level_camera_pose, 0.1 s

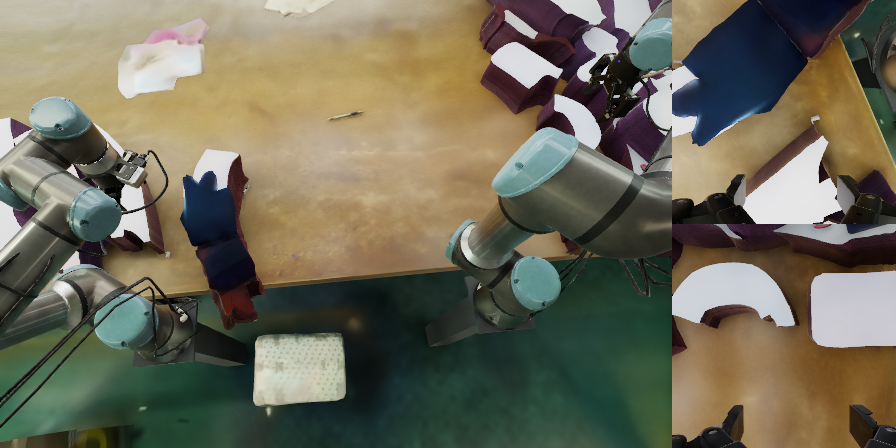R 637 726 642, -1 100 1, 9 1 -100, 86. L -508 785 430, -13 99 6, -36 1 -93, 78. Camera 1058, -1 91 41, 100 1 0
R659682411499600501509501400086 L373696358487599506464501407078

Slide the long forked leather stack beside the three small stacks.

R660670420495600499510500400086 L379711351498600500501500400073
